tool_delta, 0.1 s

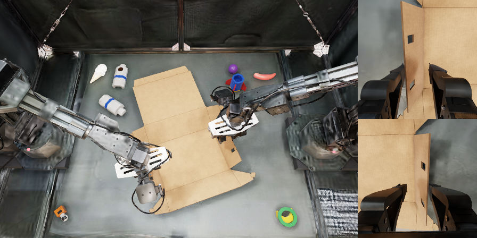R 141 760 291, -10 99 -4, 95 11 30, 32. L -106 759 197, 10 99 4, 95 -11 31, 33. Camera 828, -2 90 43, 100 2 0

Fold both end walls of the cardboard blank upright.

R497487501494501498499 L506517504506500497499
